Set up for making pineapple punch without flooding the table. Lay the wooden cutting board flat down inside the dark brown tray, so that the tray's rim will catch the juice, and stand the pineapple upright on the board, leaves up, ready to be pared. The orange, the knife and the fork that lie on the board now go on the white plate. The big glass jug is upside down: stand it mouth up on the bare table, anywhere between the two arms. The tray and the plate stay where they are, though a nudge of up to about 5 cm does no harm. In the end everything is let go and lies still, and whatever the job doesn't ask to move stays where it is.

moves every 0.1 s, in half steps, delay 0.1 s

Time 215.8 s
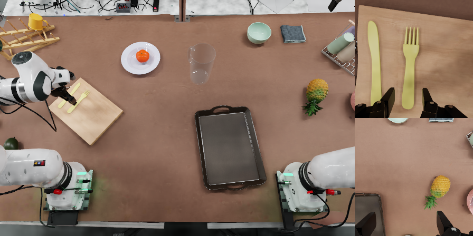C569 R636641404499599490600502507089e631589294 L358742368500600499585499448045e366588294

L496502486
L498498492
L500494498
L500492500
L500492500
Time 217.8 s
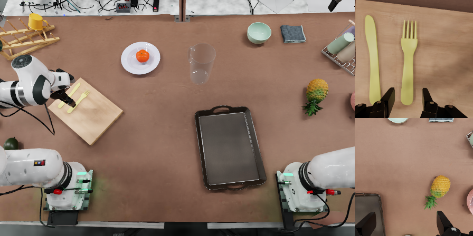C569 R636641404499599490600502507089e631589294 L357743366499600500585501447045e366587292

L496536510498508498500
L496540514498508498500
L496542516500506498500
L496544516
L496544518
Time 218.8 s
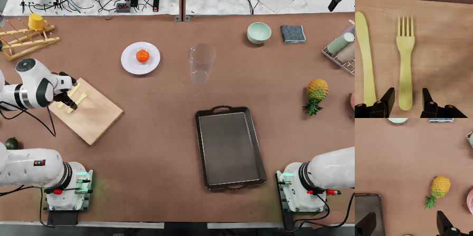C569 R636641404499599490600502507089e631589294 L357748365499600499583500444045e365589298

L496534518
L496532520
L496530520
L496532520
L496532520
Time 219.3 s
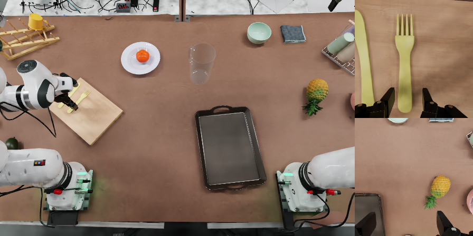C569 R636641404499599490600502507089e631589294 L357749365499600499583500444045e365589300

L496534520
L496534520
L496534520
L496534520
L496536520
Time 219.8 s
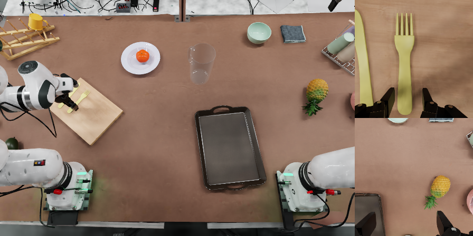C569 R636641404499599490600502507089e631589294 L357751365499600499583500444045e365590302

L496536520
L498536520
L498536518
L498534518
L498534518
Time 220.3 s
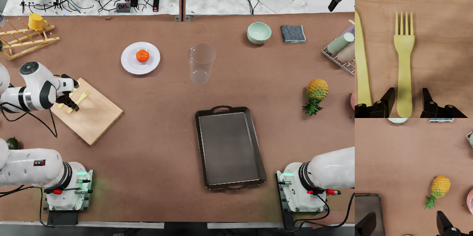C569 R636641404499599490600502507089e631589294 L356753365499600499583500444045e365591304

L498534520
L498534520
L498536520
L498536518
L498538518
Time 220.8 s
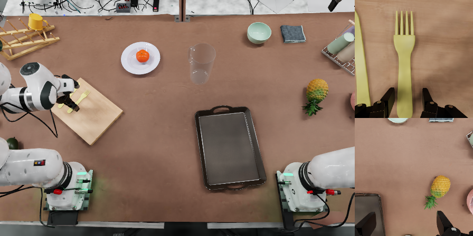C569 R636641404499599490600502507089e631589294 L356753365499600499583500444045e365591305

L498542516
L500500500500500500500
hold
hold
hold
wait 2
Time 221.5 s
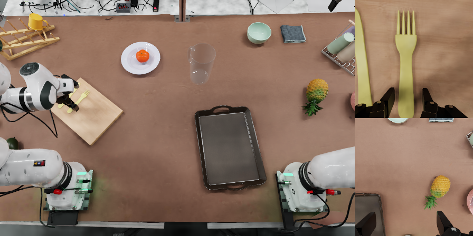C569 R636641404499599490600502507089e631589294 L356753365499600500583501444045e365591305

hold
hold
hold
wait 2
L500498500
L500498500500500500460
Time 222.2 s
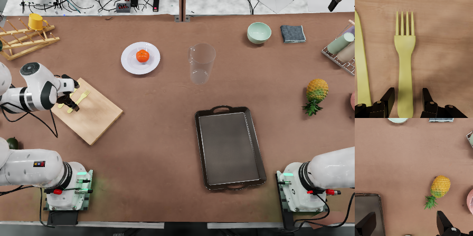C569 R636641404499599490600502507089e631589294 L356753365499600500583501444045e365591305

L500498500500500500460
L500498500500500500460
L500504498500500500472
L500504498500500500477
L500504498500500500477
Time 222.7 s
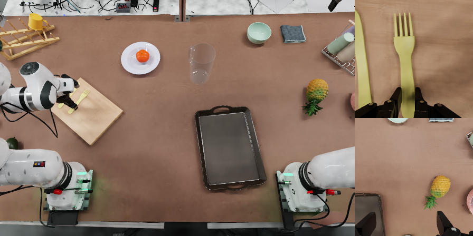C569 R636641404499599490600502507089e631589294 L356753365499600500583501444023e365591304

L500504498500500500477
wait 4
L500472500
L500440500
L510394506500504498490
L518354516502506498490
L540364536504510500490
L556392550504514500490
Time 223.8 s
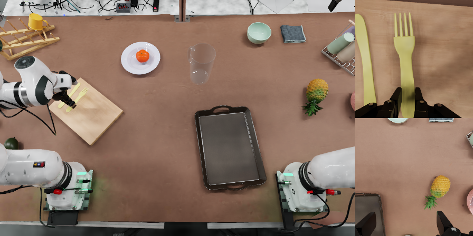C569 R636641404499599490600502507089e631589294 L358743365500600498582499443023e366588295

L570428560504516502490
L556462552500512502490
L560482558498510502490
L562492564498510502490
L573498574498510502490
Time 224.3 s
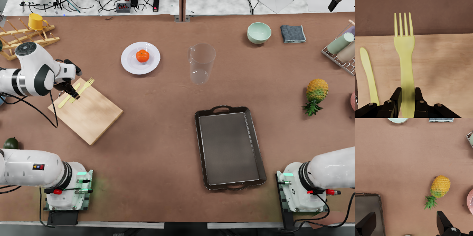C569 R636641404499599490600502507089e631589294 L369731371501600501576500435023e367586284

L560504568496508502490
L564508570496508502490
L567508574496508502490
L577506579496510502490
L564506570496508500490
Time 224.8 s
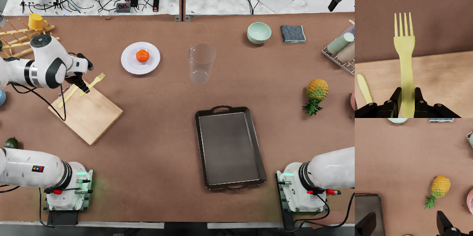C569 R636641404499599490600502507089e631589294 L381730379500600502570501428023e370587290

L568506572496508500490
L571508574496508502490
L579506579496510502490
L566506570496508502490
L568508572496508502490
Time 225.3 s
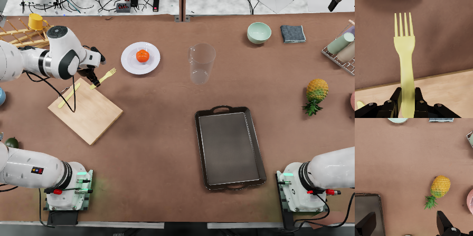C569 R636641404499599490600502507089e631589294 L394730388501600501564500423023e373589298

L571508576498510502490
L577508579498512502490
L564508572498510504490
L565508574498510504490
L567508576498510504490
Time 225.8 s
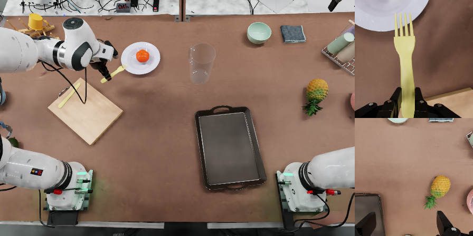C569 R636641404499599490600502507089e631589294 L407730397502600500557499418023e376592307

L573508582498512504490
L559508574498512506490
L561510576500512506490
L565510580500514506490
L573508584500514506490
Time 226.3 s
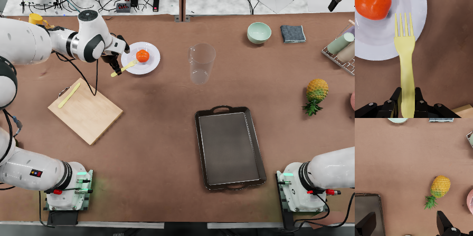C569 R636641404499599490600502507089e631589294 L419730405503600500551498414023e380596314

L559508574500512506490
L561512578500512506490
L563516580500514506490
L571518586500516506490
L557518576500512506490
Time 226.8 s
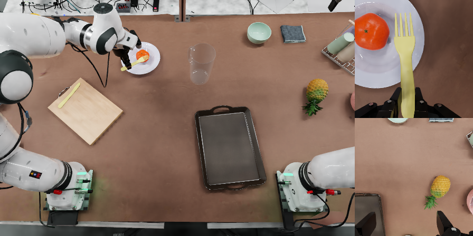C569 R636641404499599490600502507089e631589294 L431730413502600499544498410023e385602322

L544540570500510506490
L532556564502508506490
L524564558502508506490
L516552552502506504490
L510546548
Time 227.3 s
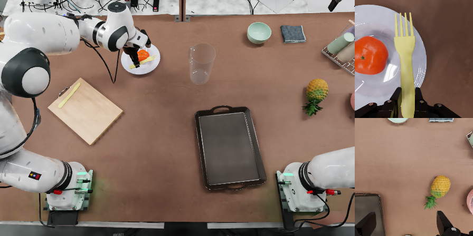C569 R636641404499599490600502507089e631589294 L440737419501600498539498408023e389609329

L504540544
L502536542506502504490
L500534540506500504490
L500532540506500504490
L500526540506500502490
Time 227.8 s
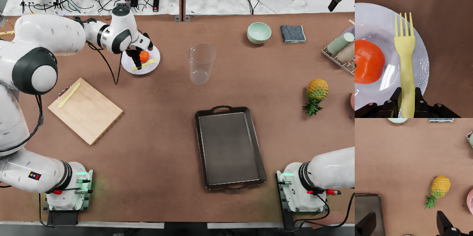C569 R636641404499599490600502507089e631589294 L441743420501600497538497407023e390613333

L500526540506500502490
L500526538506500502490
L498526538506500504490
L498526538506500504490
L498520538506500504490
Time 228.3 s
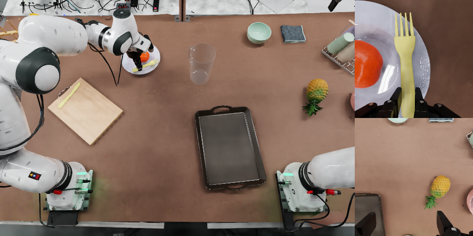C569 R636641404499599490600502507089e631589294 L441746420501600497538497407023e391615334

L498516538506500504490
L498512538508500504490
L498510538508500504490
L498510538506500502490
L498510536506500502490
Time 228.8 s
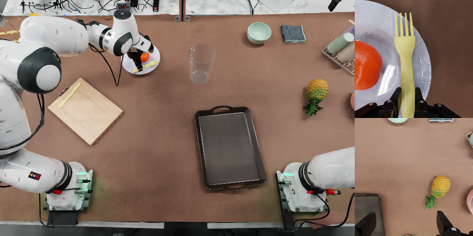C569 R636641404499599490600502507089e631589294 L441747420501600497537497407023e391616335

L498510532
L498510524
L500506512
L500502504
hold
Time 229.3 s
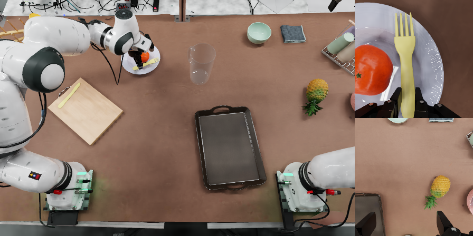C569 R636641404499599490600502507089e631589294 L441749425500600500537500407023e392618337

L500494496
L502494494
L500494494
L500494494
L498496496
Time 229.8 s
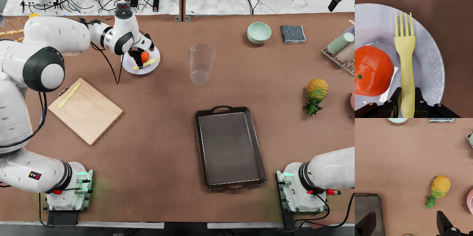C569 R636641404499599490600502507089e631589294 L441749425500600500538500407023e391618337

L498496496
L498496496
L498496496
L498496496
L496496496
L496496496
L496496496
L496498494
L496498494
L496500494
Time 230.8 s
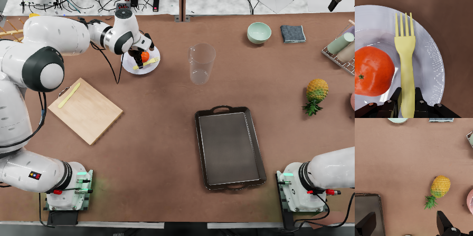C569 R636641404499599490600502507089e631589294 L441748425501600500538500407023e391618337

L498500494
L498500496
hold
hold
hold
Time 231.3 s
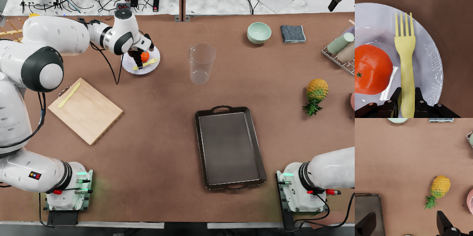C569 R636641404499599490600502507089e631589294 L441748425500600500537499407023e391618337

hold
L500500500500500502514
L500500500500500502511
L500500500500498500511
L500500500500498500505
hold
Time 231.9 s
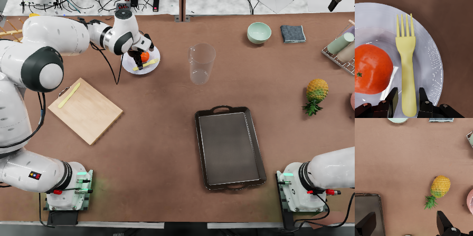C569 R636641404499599490600502507089e631589294 L441748425500600500538500407034e391618337

hold
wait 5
L500470498
L500442498
L490410490500498500511
L480388482500496500511
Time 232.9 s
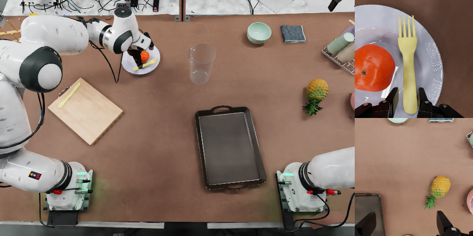C569 R636641404499599490600502507089e631589294 L440745425500600500538500408034e390616335

L456408466498492500511
L434438454498488498500
L420468447496484496500
L414490443496482496500
L416500445498480494500
